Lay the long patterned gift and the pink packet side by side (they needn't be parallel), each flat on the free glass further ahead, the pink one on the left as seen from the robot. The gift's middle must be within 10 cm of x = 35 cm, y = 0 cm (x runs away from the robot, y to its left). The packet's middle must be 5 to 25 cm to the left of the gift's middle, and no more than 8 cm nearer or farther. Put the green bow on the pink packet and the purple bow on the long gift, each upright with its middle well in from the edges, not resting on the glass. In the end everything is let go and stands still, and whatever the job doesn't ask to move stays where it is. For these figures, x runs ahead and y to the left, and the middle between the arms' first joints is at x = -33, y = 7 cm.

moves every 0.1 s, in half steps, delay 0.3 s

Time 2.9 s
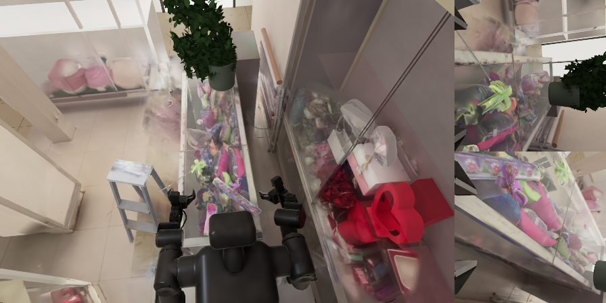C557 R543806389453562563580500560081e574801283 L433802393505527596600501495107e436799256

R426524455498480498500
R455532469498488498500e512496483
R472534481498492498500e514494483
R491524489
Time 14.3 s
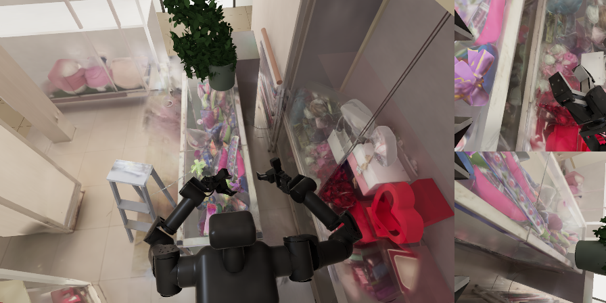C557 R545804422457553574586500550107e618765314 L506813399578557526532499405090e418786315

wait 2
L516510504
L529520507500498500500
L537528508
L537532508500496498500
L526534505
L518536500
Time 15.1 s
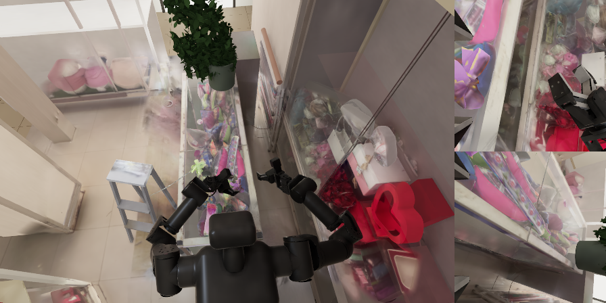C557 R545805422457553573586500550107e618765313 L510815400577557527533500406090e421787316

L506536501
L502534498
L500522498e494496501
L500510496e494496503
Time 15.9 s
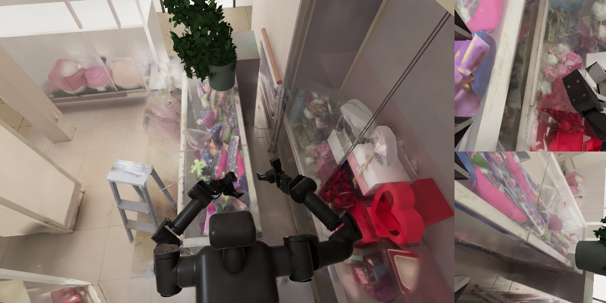C557 R545805422457553573586500550107e618765313 L515825401578556528534500406085e425788316

L498502500500498500460
L498502500500500500460
L498502498498500500460
L498480500
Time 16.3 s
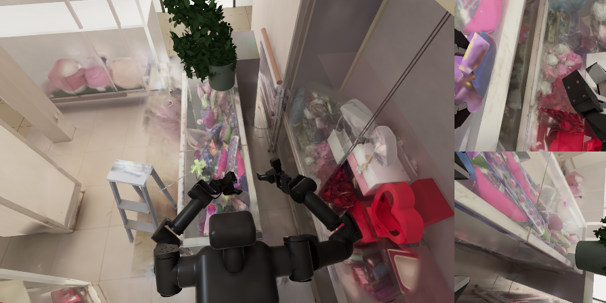C557 R545805422457553573586500550107e618765313 L515825402578557528534500406050e425788316

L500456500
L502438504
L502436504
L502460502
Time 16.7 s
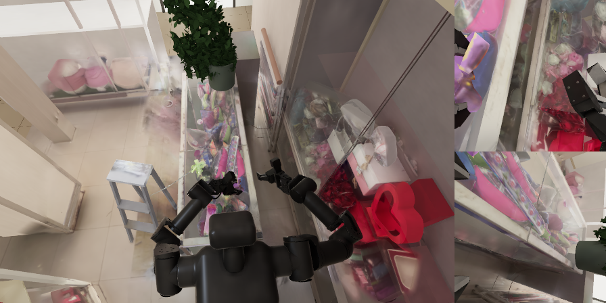C557 R545805422457553573586500550107e618765313 L515823401577557528535499406050e425788317

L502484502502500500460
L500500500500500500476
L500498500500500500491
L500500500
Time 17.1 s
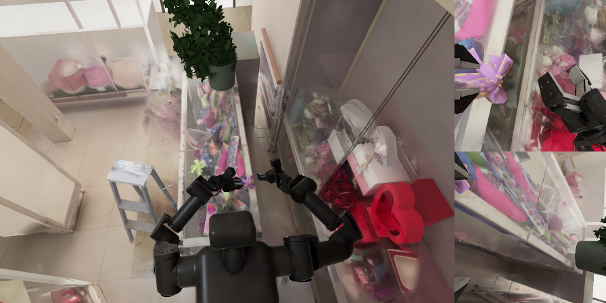C557 R545805422457553573586500550107e618765313 L515814402577557528535499406017e424786319

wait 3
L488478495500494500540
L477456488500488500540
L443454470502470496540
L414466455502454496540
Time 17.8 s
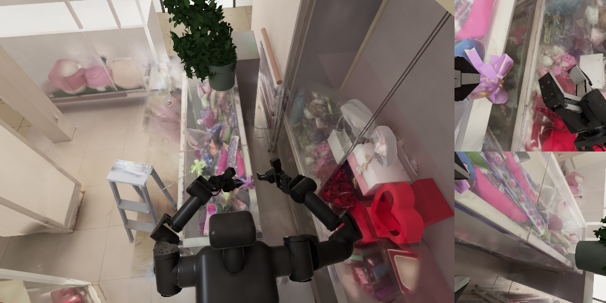C557 R545805422457553573586500550107e618765313 L514813401577557529535499406004e424786317

R487506485496508498483 L399490440498448496540
R473512469494516495483 L400500438501446494533
R449520449490524497487 L400508436500446496518
R440528436486532497500 L402510434498446496507
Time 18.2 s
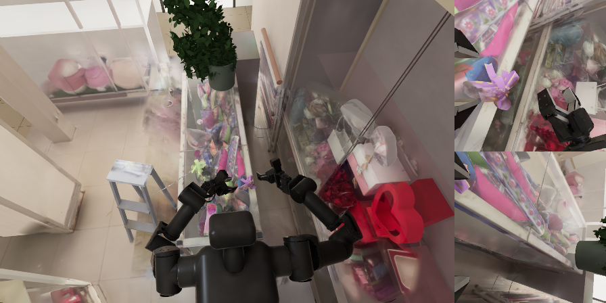C557 R545805422459553574587499549105e618766313 L501804396567556549558501418060e421791306

R436526436488530499500 L413508443499452494500
R439524442488526501500 L423510448498458496500e526508394
R452520453490520501500 L440510460498468498500e514500421
R461514464492514501500e451544489 L455506469498476498500
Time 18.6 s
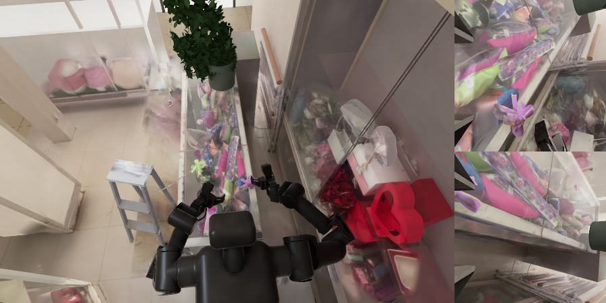C557 R538809412477560577596498530090e611774313 L480804386545553572584501447085e424799281

R480508480496508502500e471528491 L478504482500488498500
R489502493 L495504491
L498504498
hold
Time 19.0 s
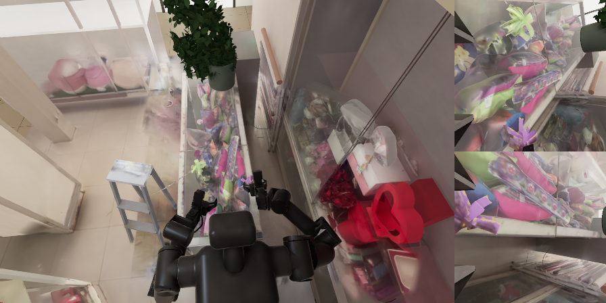C557 R530813404488564576599499516090e602784311 L469804379530552580594500465085e428800267

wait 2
R492506517
R483512532500504500500
R483522530
R486530521
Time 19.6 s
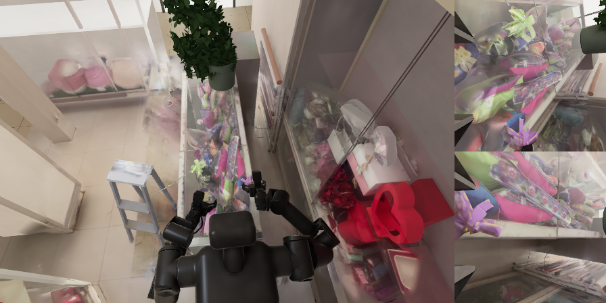C557 R529813404488564576599500515090e600785311 L469805379529552580594500466085e428800265

R495536510
R496540502
R498542498
R498542496
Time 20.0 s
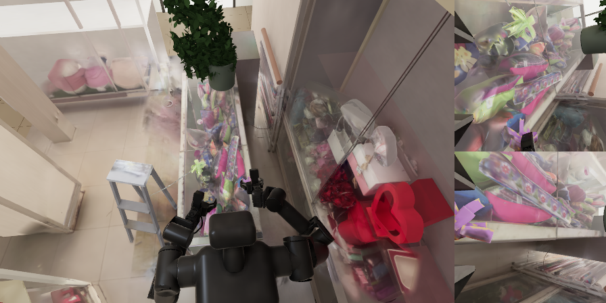C557 R526817409490564576599500514090e596787314 L468805379529552580594500466085e428800265

R500526496e491510489
R500512496e491508493
R500504498500502500460
R498502498500502500460
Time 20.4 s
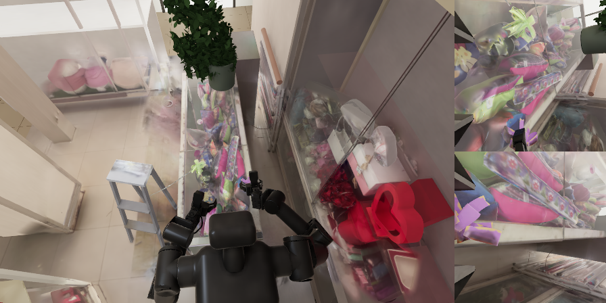C557 R526824410490564576599500514090e595788312 L468805379529552580594500466085e428800265

R498502498498500500460
R498502498498500500460
R500500502500500500460
R500500502500500500464
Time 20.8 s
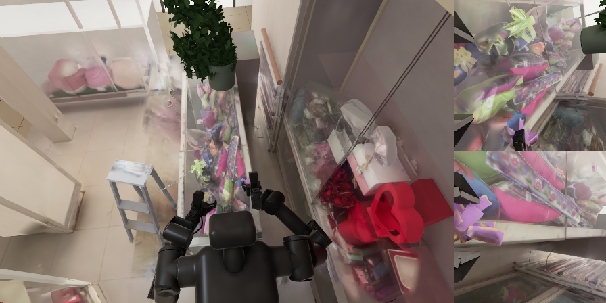C557 R526825409490564576599499513055e594789311 L468805379529552580594500466085e428800265

R502500500500500500469
R502500500500500500469
R500500500500500500469
R500478500
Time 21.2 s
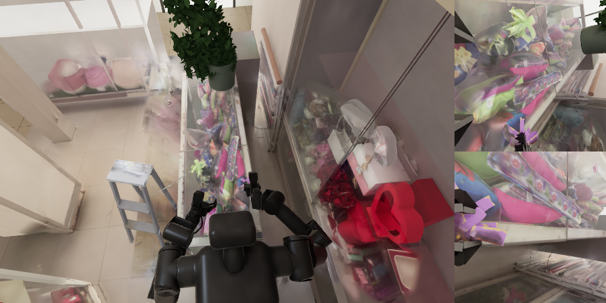C557 R526825409490565576599500513032e594789311 L468805379529552580594500466085e428800265

R500456500
R500438504
R500438504
R500462504
R500484502
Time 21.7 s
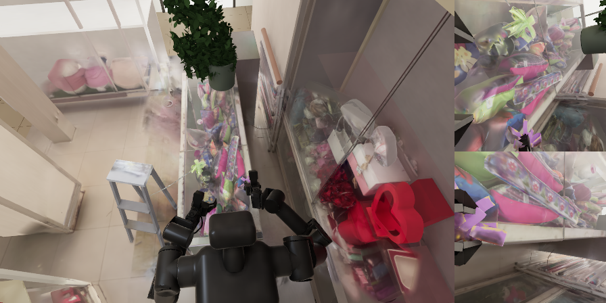C557 R526820409490565575599500513032e594788313 L468805379529552580594500466085e428800265

hold
hold
hold
hold
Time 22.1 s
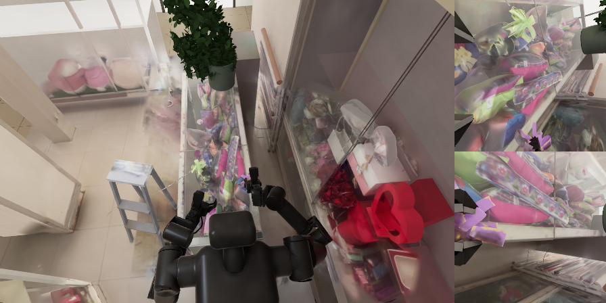C557 R526814409490565576599500513032e594788315 L468805379529552580594500466085e428800265

R488500519
R476502540
R455498570502502500490
R443498589
R434496596500502502490
R434494600
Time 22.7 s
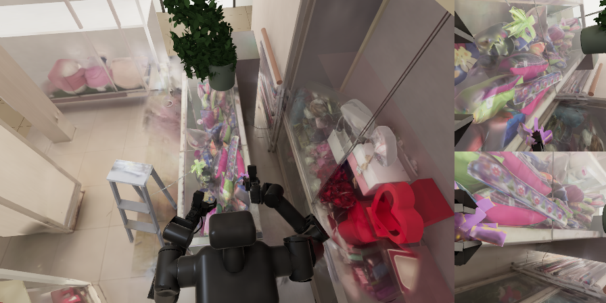C557 R523814415491565576599499513032e590787319 L468805379529552580594500466085e428800265

R434494600
R434496600502502500490e409460568
R443500587e418456558
R447506573
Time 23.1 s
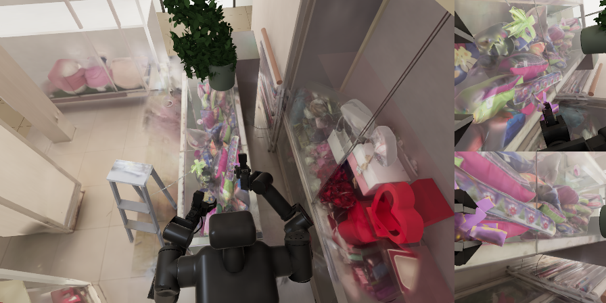C557 R511815434492565576599500511031e574784333 L468805379529552580594500466085e428800265

R467514551
R477520532500502500490
R490526515
R496526504
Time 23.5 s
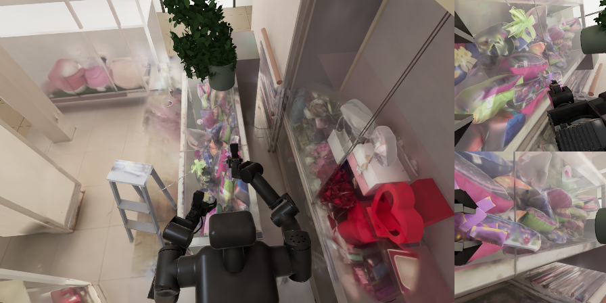C557 R502816449492564576599500510031e560777343 L468805379529552580594500466085e428800265

R498516500e505492507
R496508498e507492507
R504498502502500496540
R504498502500500498540
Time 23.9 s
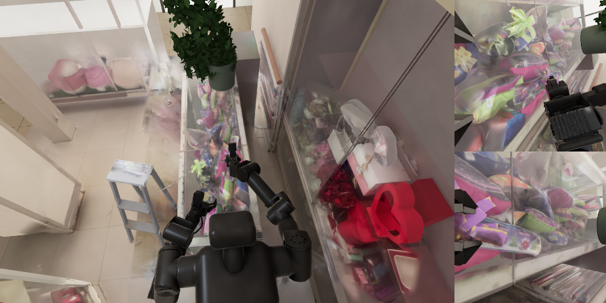C557 R499821453492565576600501509031e555775345 L468805379529552580594500466085e428800265

R500498502500500500539
R498498502500500500520
R500500500500500500507
hold
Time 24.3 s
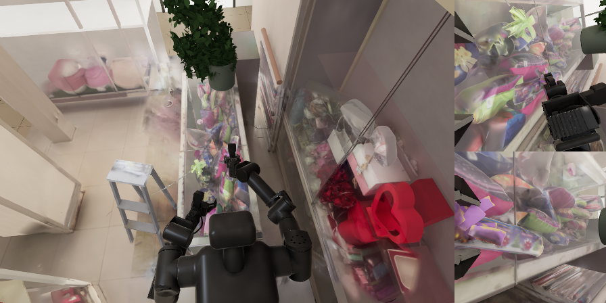C557 R499822453493564576600500509062e556774346 L468805379529552580594500466085e428800265

hold
hold
hold
hold
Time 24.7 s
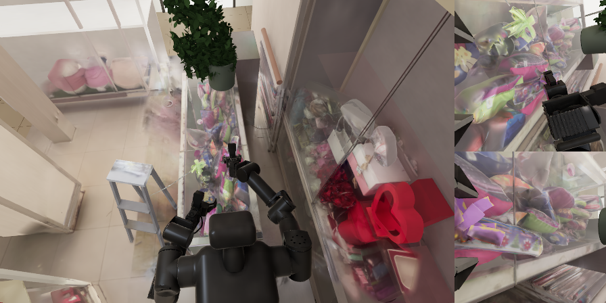C557 R499821453493564576600500509075e557774346 L468805379529552580594500466085e429800265

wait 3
R500476500
R500450500
R509428495504494500500 L502510480496492502500
R519420488506488501500 L504522460492486501500
R554442463510472503500 L517536431488482499500e527490432
R578466439514456503500 L516548415486476501500e528482414
R593496437512460501532 L518550415484478500500
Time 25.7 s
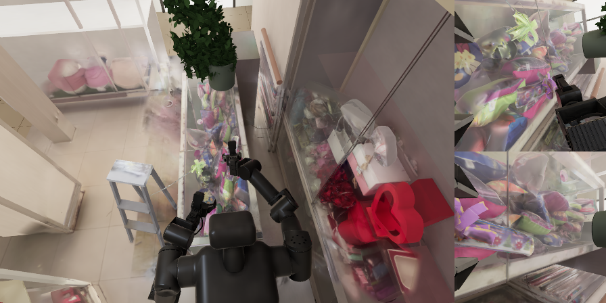C557 R499811451491564576599500513075e562773346 L468806377525554581595501470085e430800262

R578504439512464501532 L519546424486480499500
R557506453508472501522 L515534445490486499500
R546508464504480500506 L514530457490492499500e495482465
R522504482504490500500 L506516478496496500500e487492487
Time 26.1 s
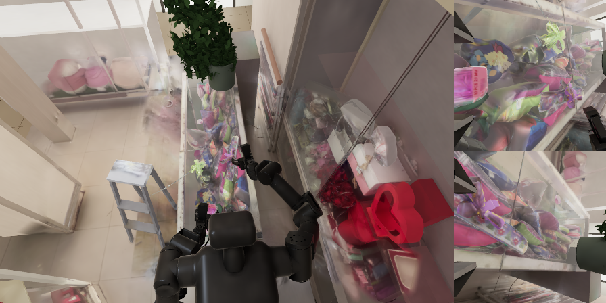C557 R511804442470557576593501536084e585774340 L469814364512560579599501485085e436797249

R511506495 L503508492
R498502498
hold
hold
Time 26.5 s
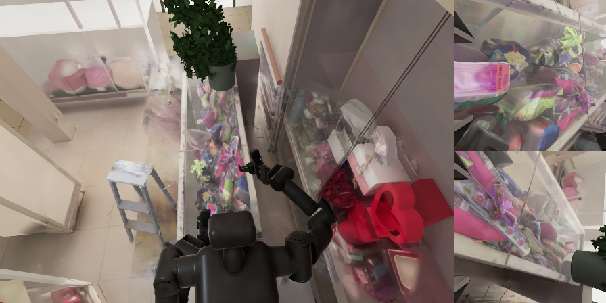C557 R520804435457553573586500550107e600771333 L471819356506564577600500492085e437794241

hold
L505512515
L507524529500498500500
L507530527
L506532519e478504516
L503520506e477502510
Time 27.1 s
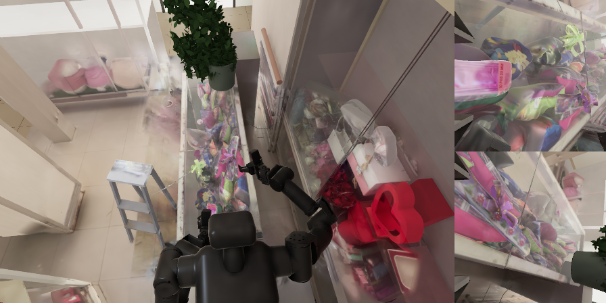C557 R520805435457553573586499550107e600771332 L472821357506564576600500492085e437794242

L498506504
L500498502500500498460
L502498502500500498460
L500498502500500500460
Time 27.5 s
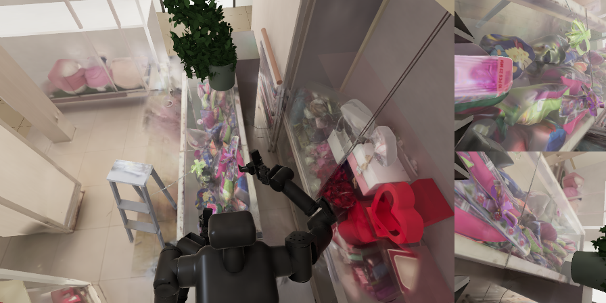C557 R520805435457553573586499550107e600771332 L472826360505564576600500493085e435795245

L500500500500500500460
L500500500500500500460
L502500500500500500460
L500500500500500500460
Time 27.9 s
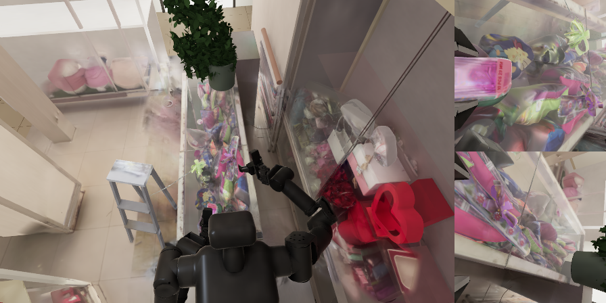C557 R520805435457553573586499550107e600771332 L472826360506564577600500493054e435795245

L500478500
L500456500
L499438506
L499436506e511514531
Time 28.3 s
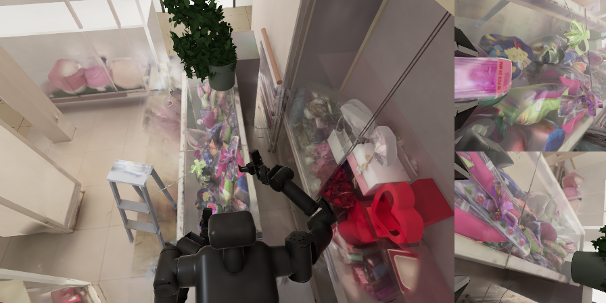C557 R520805435457553573586499550107e600771332 L472826360506565576600500493054e435795245

L499458508e500510524
L493482509
L498496504
hold
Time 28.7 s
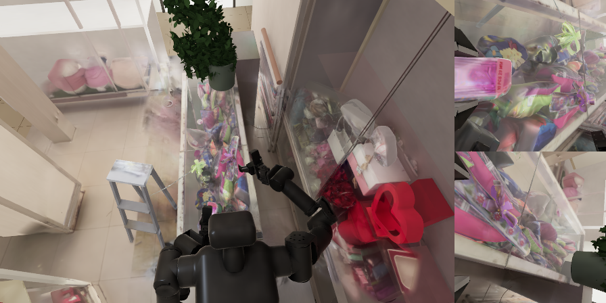C557 R520805435457553573586499550107e600771332 L473816359506565576600499493054e438797248

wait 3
L488498537506500499490
L477500572510502499490
L464502603514500501490
L464498619516500502490e451512592
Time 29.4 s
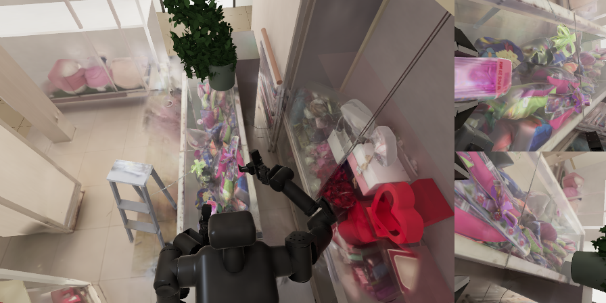C557 R520805435457553573586499550107e600771332 L472815361506564577600499493054e437798251

L466498627514502501490e454508604
L467498629512502503490
L477496630508502501490
L485496631508502501490
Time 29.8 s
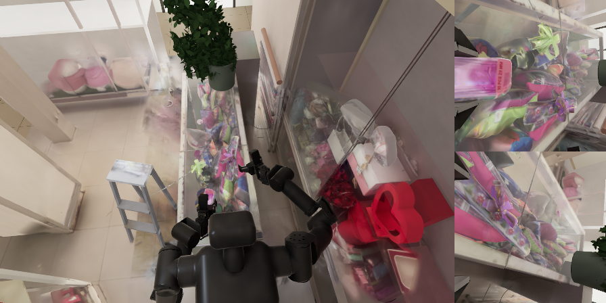C557 R520805435457553573586499550107e600771332 L468816381508557582600498491054e431800265

L493494632e491484616
L504496629502502500490e496474620
L509492632498504502490
L519490630496502502490
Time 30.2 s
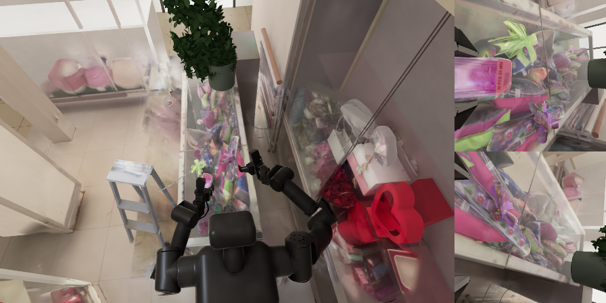C557 R520805435457553573586499550107e600771332 L464817403510553584599499489054e428800283

L532488628492502501490
L540490624490504501490e533424632
L539492614490504503490e531416620
L532496602492502503490
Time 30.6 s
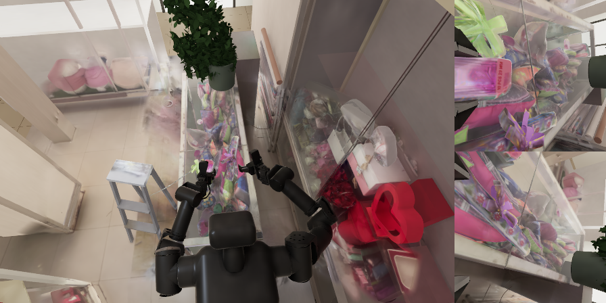C557 R520805435457553573586499550107e600771332 L466819431511556582599499487054e431793310

L525504571494502501490
L518516546
L508526523
L505526507e495484514
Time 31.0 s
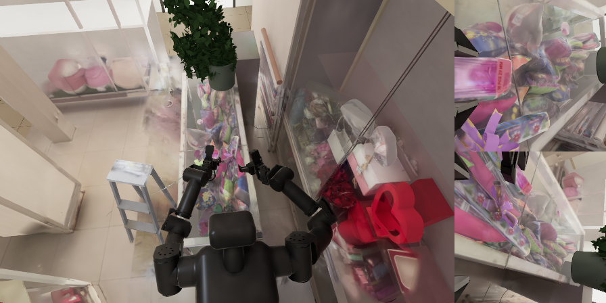C557 R520805435457553573586499550107e600771332 L473820451512563577599499485054e438779331

L502516500e487490507
L490504501
L494498501500498502520
L498498502500500502520
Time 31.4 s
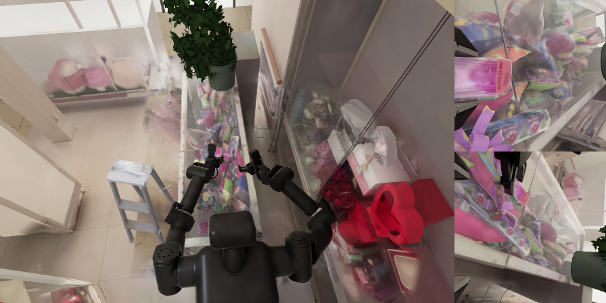C557 R520805435457553573586499550107e600771332 L476825455513564576599498485054e442773336

L500500500500500500518
L502500500500500500506
hold
hold
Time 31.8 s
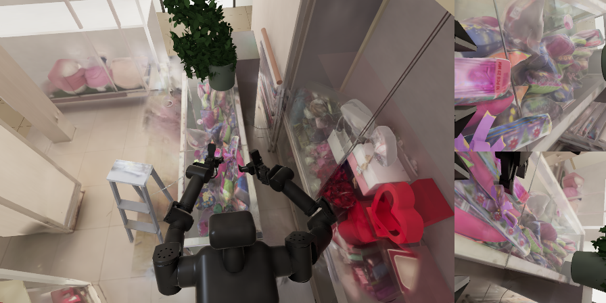C557 R520805435457553573586499550107e600771332 L475825456512564576599500485070e441773336

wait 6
L498478500
L498454500
L481424490502506498500
L462408480502510498500
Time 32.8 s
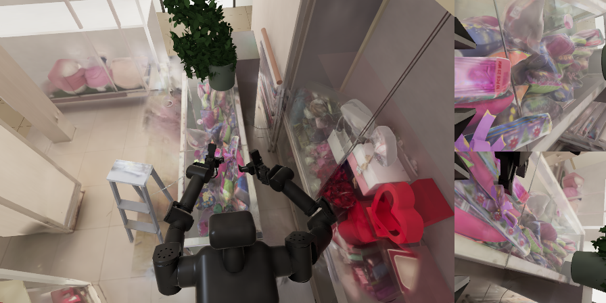C557 R520805435457553573586499550107e600771332 L475824455511564576599500485073e440773336

L427430461502514500500e398496478
L411460447500520502500e379496462
L392494437499522506523
L396504438500522502523
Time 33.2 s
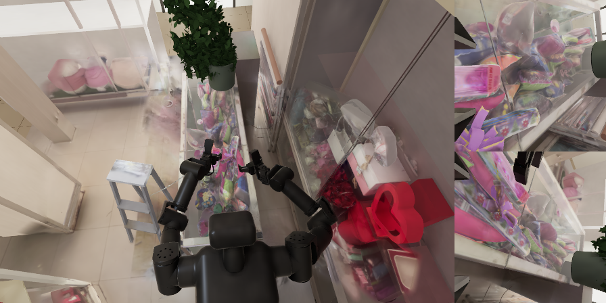C557 R520805435457553573586499550107e600771332 L472810452517563575598498480073e431772335

L411520441500518502516
L422526450500514504500
L451538465498510502500
L466540481498506502500
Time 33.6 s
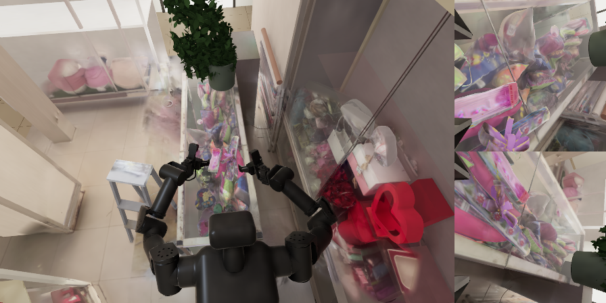C557 R520805435457553573586499550107e600771332 L456806442528563572594498465092e411772327

L487528489
L493512493
hold
hold
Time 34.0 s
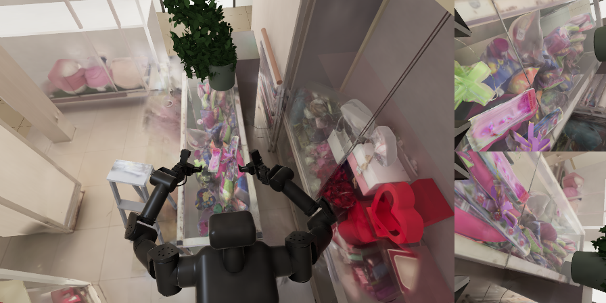C557 R520805435457553573586499550107e600771332 L445812435533564570591499458096e401771319

hold
hold
hold
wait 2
L511518515
